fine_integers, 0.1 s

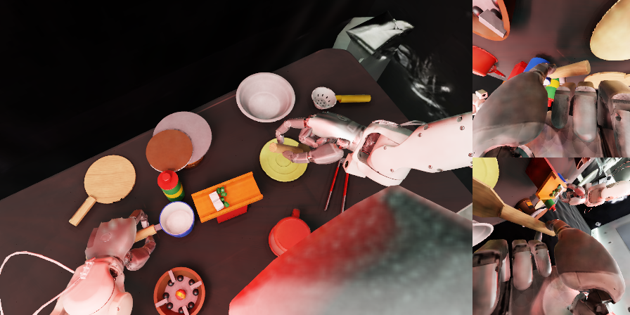R 414 -163 165, 23 81 -54, -97 25 -4, 17, tips -41 -84 195, -38 -107 195, -23 -78 100, -3 -80 92, 15 -86 82. L 426 180 61, 7 -30 -95, 100 -3 8, 15, tips -39 89 191, -40 115 194, -19 78 98, 0 79 92, 19 85 82. Camera 203 79 817, 34 -20 -92, -51 -86 0
41400,-16314,16461,-13890,17505,7099,1666,-4140,-8441,19502,-3807,-10731,19480,-2279,-7819,10026,-285,-8009,9237,1507,-8606,8174,42617,18004,6134,20715,19800,-2327,1510,-3927,8870,19072,-4033,11457,19408,-1901,7823,9815,48,7924,9238,1907,8520,8164

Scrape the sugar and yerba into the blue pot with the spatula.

41053,-11146,19764,-12929,16019,8350,0,-4139,-8441,19502,-3806,-10728,19478,-2275,-7812,10033,-285,-8009,9237,1504,-8609,8170,42648,17979,6060,20711,19816,-2319,0,-3945,8832,19096,-4020,11417,19393,-1896,7816,9823,53,7917,9246,1907,8521,8163
